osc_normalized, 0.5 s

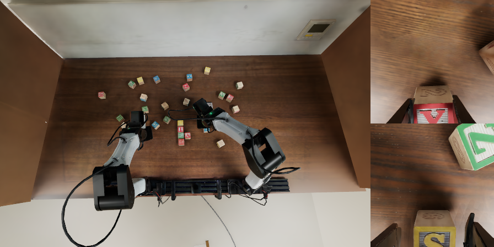R 325 -60 28, 24 1 -97, 6 -100 1, 54. L 265 262 28, 24 6 -97, 20 -98 -1, 29. Camera 38 53 933, 30 0 -95, -1 -100 0

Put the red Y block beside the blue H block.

[0.078, 0.049, 0.184, 0.037, -0.059, 0.004, -0.11, 0.080, 0.003, 0.173, 0.009, -0.053, 0.000, 1.00]
